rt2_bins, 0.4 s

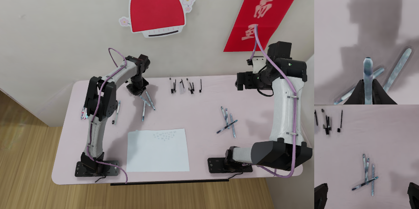R 275 -359 300, 43 -1 -90, -2 -100 0, 90. L 386 121 67, -2 1 -100, 65 -76 -2, 8. Camera -160 25 934, 48 0 -88, -2 -100 -1

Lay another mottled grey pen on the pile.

0 128 128 128 128 128 128 0 126 170 133 128 128 101 241
